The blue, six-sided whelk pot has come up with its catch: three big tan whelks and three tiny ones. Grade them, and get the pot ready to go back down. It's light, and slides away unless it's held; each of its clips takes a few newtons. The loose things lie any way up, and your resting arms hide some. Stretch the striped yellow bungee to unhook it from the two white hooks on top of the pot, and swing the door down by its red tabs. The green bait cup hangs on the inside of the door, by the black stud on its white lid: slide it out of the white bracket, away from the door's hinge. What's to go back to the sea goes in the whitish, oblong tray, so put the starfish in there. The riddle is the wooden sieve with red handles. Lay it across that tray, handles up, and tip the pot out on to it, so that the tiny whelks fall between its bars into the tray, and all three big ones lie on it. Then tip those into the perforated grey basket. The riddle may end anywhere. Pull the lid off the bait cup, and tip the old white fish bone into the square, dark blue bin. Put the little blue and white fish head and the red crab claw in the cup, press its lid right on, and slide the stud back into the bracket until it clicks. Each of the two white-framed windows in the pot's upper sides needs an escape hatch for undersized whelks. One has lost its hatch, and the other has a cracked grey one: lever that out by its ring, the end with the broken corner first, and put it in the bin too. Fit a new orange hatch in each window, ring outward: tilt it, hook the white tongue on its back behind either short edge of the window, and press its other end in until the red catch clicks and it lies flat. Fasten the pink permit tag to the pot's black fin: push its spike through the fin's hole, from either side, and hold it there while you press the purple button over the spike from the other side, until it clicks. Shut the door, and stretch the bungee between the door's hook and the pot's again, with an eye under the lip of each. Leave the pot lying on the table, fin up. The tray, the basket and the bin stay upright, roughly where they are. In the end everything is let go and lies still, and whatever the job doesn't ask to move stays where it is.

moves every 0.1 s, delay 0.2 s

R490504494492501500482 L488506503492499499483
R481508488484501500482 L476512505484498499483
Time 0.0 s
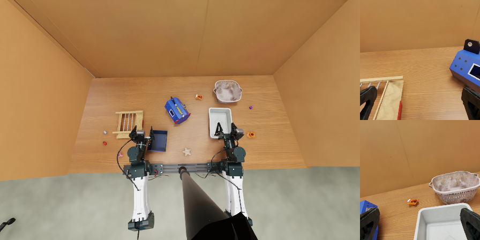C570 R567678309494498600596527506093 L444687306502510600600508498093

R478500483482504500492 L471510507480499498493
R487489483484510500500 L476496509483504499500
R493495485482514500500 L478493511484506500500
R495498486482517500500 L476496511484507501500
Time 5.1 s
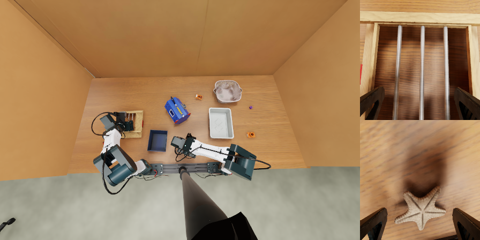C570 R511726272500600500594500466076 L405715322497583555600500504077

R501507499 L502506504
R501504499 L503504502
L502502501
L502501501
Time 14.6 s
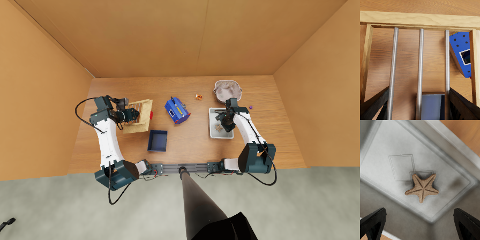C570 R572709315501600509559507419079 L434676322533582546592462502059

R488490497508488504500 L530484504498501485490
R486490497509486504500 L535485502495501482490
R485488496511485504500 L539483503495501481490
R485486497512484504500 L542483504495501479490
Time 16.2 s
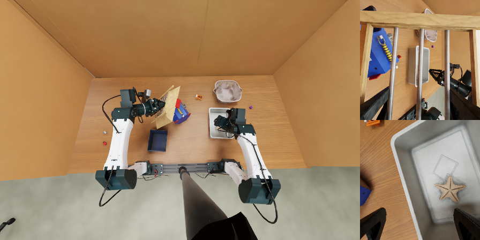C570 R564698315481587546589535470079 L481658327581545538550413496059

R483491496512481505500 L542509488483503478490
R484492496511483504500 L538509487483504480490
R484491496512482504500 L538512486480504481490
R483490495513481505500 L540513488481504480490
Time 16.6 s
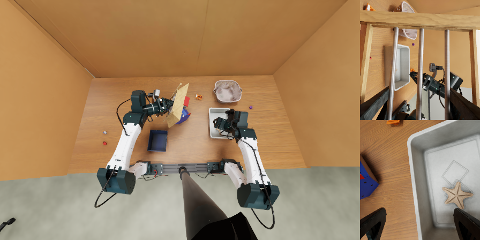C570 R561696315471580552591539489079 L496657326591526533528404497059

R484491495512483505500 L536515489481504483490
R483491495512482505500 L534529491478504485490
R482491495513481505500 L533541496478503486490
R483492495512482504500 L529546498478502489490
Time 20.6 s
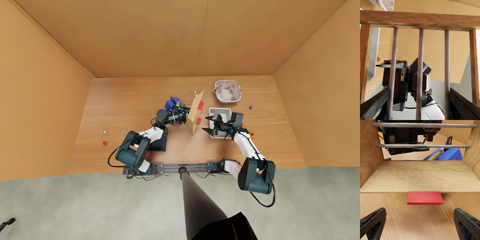C570 R537692313410530532536509593079 L520675323597496524492402516059

hold
hold
R499504503
R497506505
R496510506
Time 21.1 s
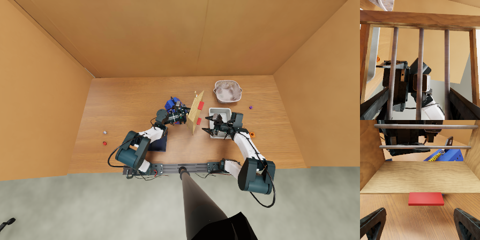C570 R536691313410529532536507593079 L520675323597496524492402516059

R496514507496501500500
R498513505495501500500
R500510503495501500500
R496509504496502499500
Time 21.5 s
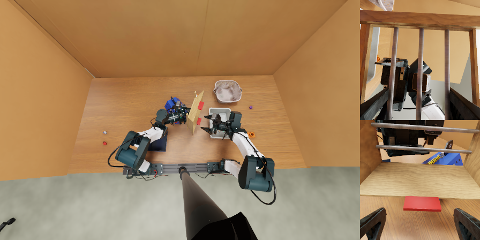C570 R535693315409528531534507594079 L520675323597496524492402516059

R492510505497501499500
R490512505495502499500
R492513506494503498500
R493513506493504498500
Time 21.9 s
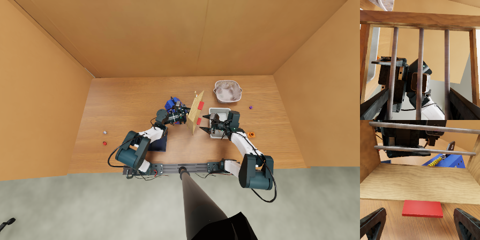C570 R531693316408526530533504594079 L520675323597496524492402516059

R497512505494504498500
R498512505494504498500
R497511506495504498500
R496511507496503498500
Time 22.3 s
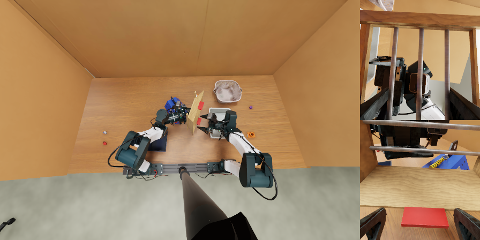C570 R529694316409527530533506594079 L520675323597496524492402516059

R497512506496503498500
R499511506496504498500
R501510505496504498500
R502509504496503498500
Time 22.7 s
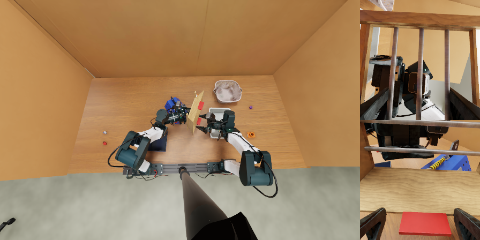C570 R527695317409527530533507594079 L520675323597496524492402516059

R502509504497503497500
R502509504497503497500
R502509504497503497500
R502508504498502498500
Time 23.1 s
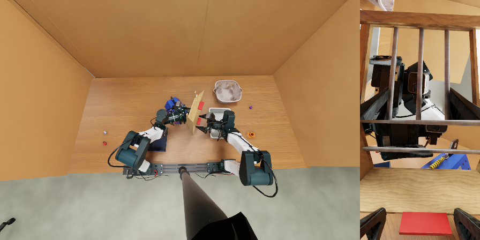C570 R527695317409527531534508594079 L520675323597496524492402516059

R502506504499502498500
R501503503 L501497499
R501501503 L501497499
R501500502 L501497499
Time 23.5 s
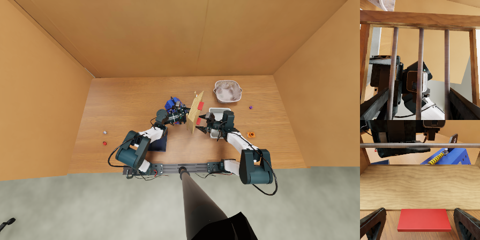C570 R528697317409529531535510593079 L520675323597497525493401515059

L501497499
L501497499
R500500501501500499460 L501497499
R500500501501500499460 L501497499
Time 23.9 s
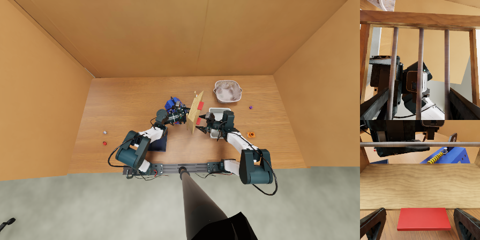C570 R528697317409529531535510593079 L520675324597496525493401515059

R500498501501500500460 L501497498
R499497500501499501460 L501497499
R499497500501499501460 L501497499
R499497500501499501460 L501497499
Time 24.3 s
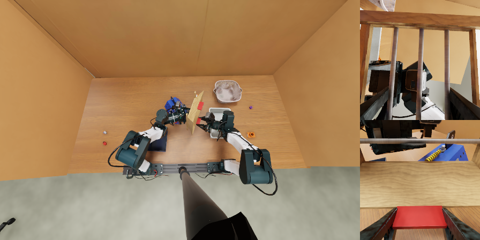C570 R528698318410531532537510592050 L520676323597497525492402516059

R499497500 L501497499
R499497500 L501497499
R499497500 L501497499
R499497500 L501497499
R499497500 L501497499
R499498500 L501497499
R499498500 L501497499
R499498500 L501497499
R499498499 L501498499
L501498499
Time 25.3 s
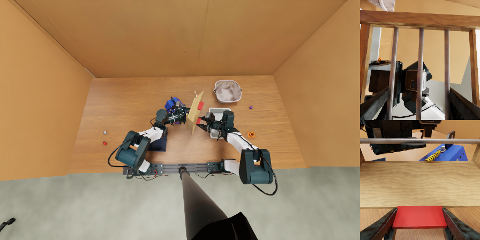C570 R528698318410530532537509593050 L520675323597496525492402516059

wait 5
L500499500500500500517
L500500500500500500517
L500500500500500500515
L496503505
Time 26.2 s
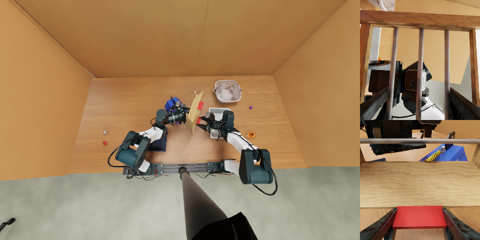C570 R528697318410529532536509593050 L521675322597496523492402517074

L496503505
L496503505
L496503505
L496503504
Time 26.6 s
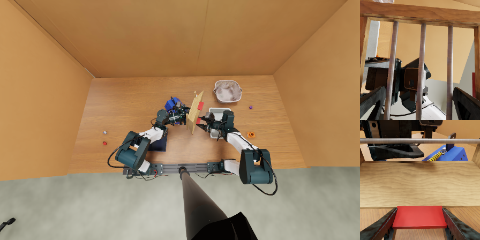C570 R528697318410529532536509593050 L521674322597496523492402517074

L496503504
L497503503
L498503503
L498503502
L499503502
L499503501
L499503501
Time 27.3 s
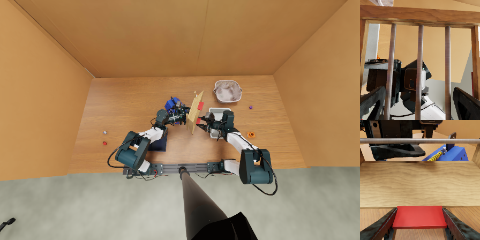C570 R528697318410530532536509593050 L520674323597496524492401515074

L500503501
L500503500
L501503500
L500503500
L500503500
L501503500
L500502500
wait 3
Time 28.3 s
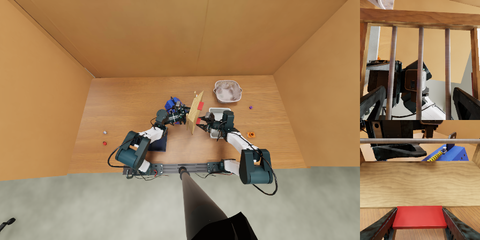C570 R528697318410530532536509593050 L520675323597496524492401515074

L486501496
L472502493
L462503488
L460501481
R514499496 L467497483504504502500
R527497492 L473498487506505506500
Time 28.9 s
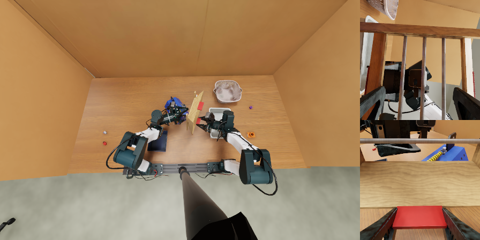C570 R528697318410530532536509593050 L509676324596496527492402516074

R535489496505500497490 L482499493512507510500
R534479503512497494490 L488495499520508513500
R529473513516496487490 L492488505528509514500
R527474520517496482490 L492481509535509515500
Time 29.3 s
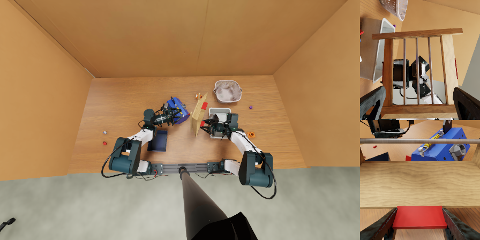C570 R538698313413539530540521589050 L501681324597508523504402520074

R528478524515497477490 L492480510538510515500
R531484524511499475490 L491480511540510515500
R532488524508500473490 L491481513541510515500
R533491523505501473490 L491485515540510515500
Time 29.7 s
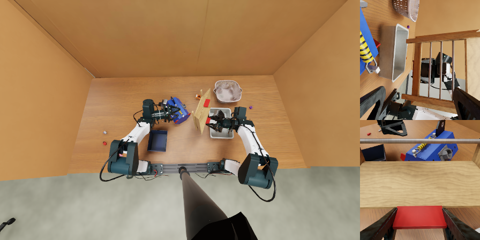C570 R546689319422553532540503592050 L497680327596521517521402501074

R534494521502501473490 L491491517537510515500
R536496519501501474490 L491497519535509516500
R537500516499500474490 L490499520534508517500
R539502513498499474490 L489499520532507518500
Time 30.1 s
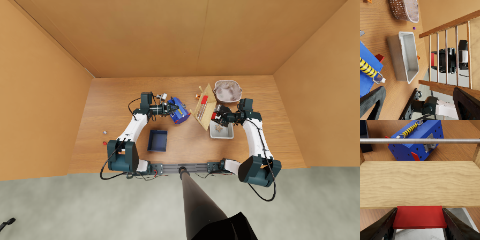C570 R553685323436569533539492592050 L495677331595529515532408477074

R541504510497498474490 L489499521531507519500
R542505508496497474490 L488500521529507519500
R542506505495496474490 L488502521528507519500
R542506503494495474490 L487503520527507519500
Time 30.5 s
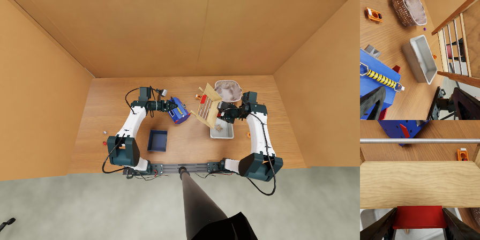C570 R563684325455585529534486593050 L492676336590540517543423453074

R543506500493494475490 L487503519525506519500
R544506499493493475490 L487503519524506520500
R544506497492492475490 L487502519523506520500
R544505496490492475490 L487503520523506520500
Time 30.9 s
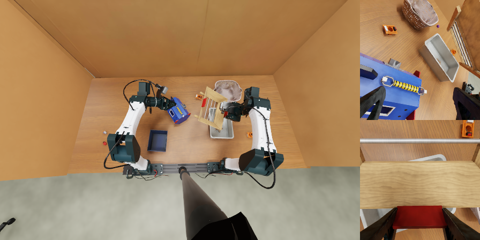C570 R574684325476595522525484596050 L489677342583551522551445434074

R544506494489491476490 L487504519522506520500
R545508494489491476490 L487505518521506520500
R543518492489491478490 L487515517520506519500
R539525492489492480490 L489524515518506517500
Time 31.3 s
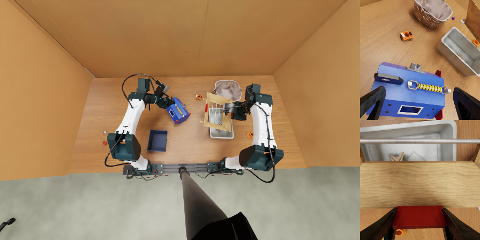C570 R584685323497599512513488598050 L485677348575559530555470422074

R533530489488493483490 L491529512514505515500
R524526490489496489490 L494529503506503511500
R516519491491498493490 L500528501502502508500
R511512494494499496490 L505525501501502505500
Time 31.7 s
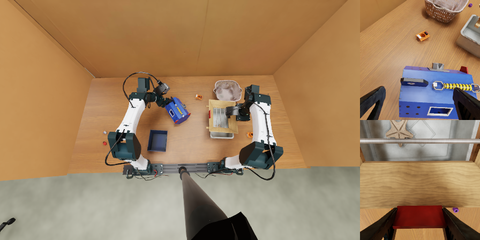C570 R593690321514599505504494600050 L482682354567563539554493416074

R508511495495500498490 L506525501499502504500
R507511495495500499490 L508525498498502503500
R507511496496501499490 L509522497498502503500
R506510496496501499490 L509520496498502503500
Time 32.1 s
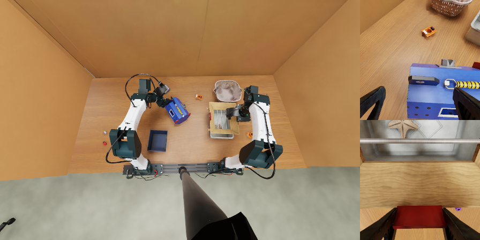C570 R594691320516599503503496600050 L482686356566564540554497416074

R503507498 L509519497498501503500
R501503499 L508520497498501503500
L508520496498501502500
L506518495497501502500
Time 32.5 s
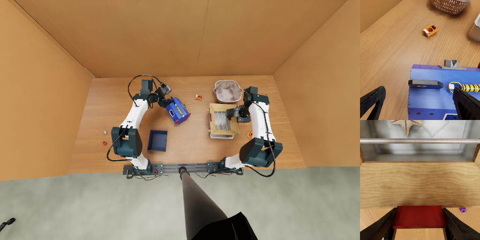C570 R595693320516599501504499600050 L483688357565564541554499416074

L506516493496501502500
L505513493496501502500
L505512493497501501500
L505512493497501501500
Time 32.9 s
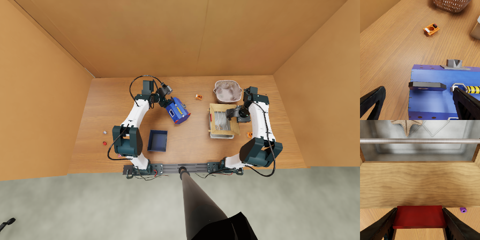C570 R595693320517599500504499600050 L484689358565564541554500416074

L505512493497501501500
L504509494497501501500
L502506497
L500503498
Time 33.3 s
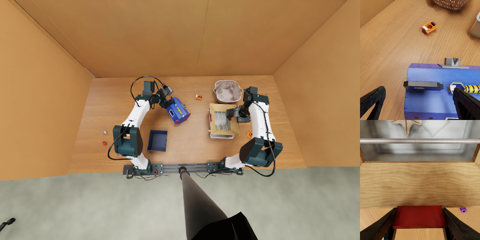C570 R595693320517599500504499600050 L485692357565565539553498415074

L500502498
L500501498
hold
hold
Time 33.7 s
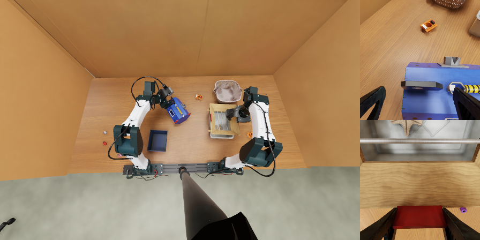C570 R595693320517599500504499600050 L485692356565566539553498415074

hold
hold
R502505501 L502503501500500500490
R503511501 L504506503500500500490
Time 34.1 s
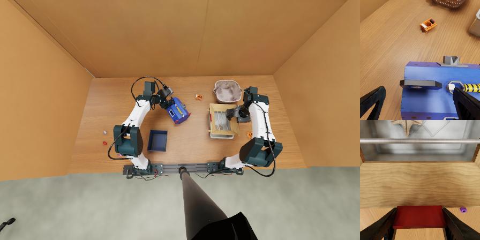C570 R595693320517599500504499600050 L485692356565566538553497415072

R503514502 L505511504500500500495
R503515501 L505513506
R502509501 L503510504
R502507500 L502507504
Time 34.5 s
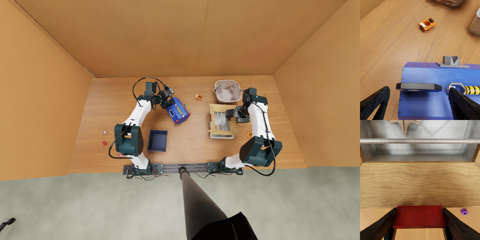C570 R596697321517599501504499600050 L486695356565566538552498415065

R502505500 L502505504
R502506500 L503507505
R501505500 L503507504
R501506500 L502505503
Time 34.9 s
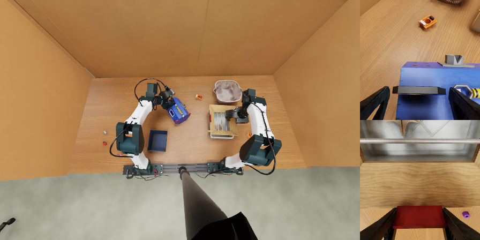C570 R596699320517599500505499600050 L487698357565566538552498414065

R501507500 L500501503
R501507500 L500500502
R500506498 L501499503
R499506497 L501499502
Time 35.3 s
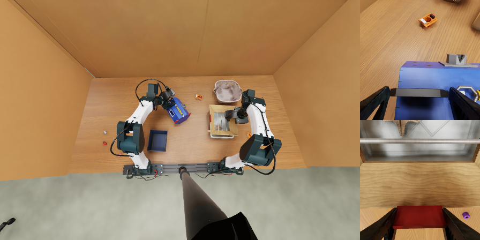C570 R596701321517598501505498600050 L487699357564567538552498415065

R499506497 L500499502
R499506497
R499506497
R499506497
